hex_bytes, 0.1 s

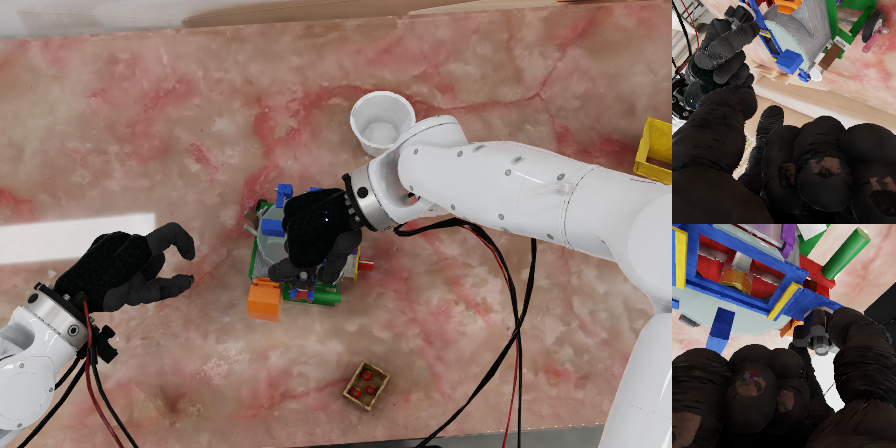R -42 1020 308, -8 86 -50, 99 0 -14, 33, tips 8 -124 200, 6 -171 199, 8 -122 129, 21 -120 123, 32 -118 111. L -176 947 295, 96 28 1, -4 9 100, 17, tips -4 127 186, -6 161 189, -1 122 126, 9 123 120, 18 125 100. Camera 1214, 0 94 35, 100 0 0

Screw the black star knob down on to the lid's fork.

7F480280D800800800B7B80080080080780D7FB800800800800800800800800800800800800800800800CA9800800800800800800800800800800800800800800800
